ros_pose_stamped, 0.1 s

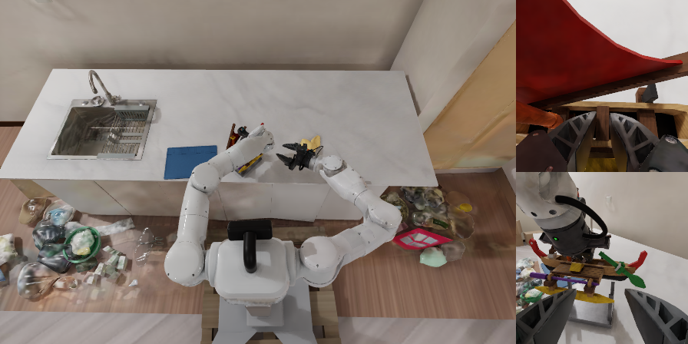R 546 -131 233, 53 82 -21, 84 -54 1, 49. L 616 60 171, 44 41 -80, 69 -73 0, 12. Camera -182 -29 1351, 48 1 -88, -2 -100 -2
right_pose: {position: {x: 0.5458, y: -0.1308, z: 0.2326}, orientation: {x: -0.680, y: -0.375, z: -0.556, w: 0.298}}
right_gripper: {position: 0.0487}
left_pose: {position: {x: 0.6163, y: 0.0602, z: 0.1712}, orientation: {x: -0.882, y: -0.350, z: -0.293, w: 0.118}}
left_gripper: {position: 0.0120}

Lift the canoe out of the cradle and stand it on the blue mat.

right_pose: {position: {x: 0.5457, y: -0.1307, z: 0.2326}, orientation: {x: -0.680, y: -0.375, z: -0.556, w: 0.297}}
right_gripper: {position: 0.0494}
left_pose: {position: {x: 0.6249, y: 0.0931, z: 0.1761}, orientation: {x: -0.893, y: -0.319, z: -0.297, w: 0.107}}
left_gripper: {position: 0.0000}
